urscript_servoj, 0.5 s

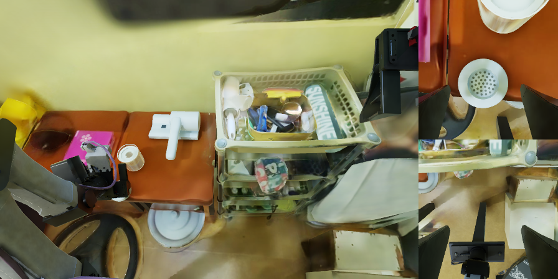R joints -11 85 110 -87 -5 -9, 271 -268 471, 47 -1 -88, -1 -100 0, 87. L joints 27 117 23 43 15 16, 294 334 63, 67 5 -74, 8 -100 2, 86. Camera 53 -13 724, 54 6 -84, 6 -100 -4
servoj([-0.1874, 1.4795, 1.9133, -1.5216, -0.0823, -0.1556]) # right
rq_move(0) # right
servoj([0.4662, 2.0369, 0.4078, 0.7466, 0.2595, 0.2787]) # left
rq_move(2) # left

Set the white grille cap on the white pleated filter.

servoj([0.4773, 2.1616, 0.4047, 0.8889, 0.2636, 0.2876]) # left
rq_move(0) # left
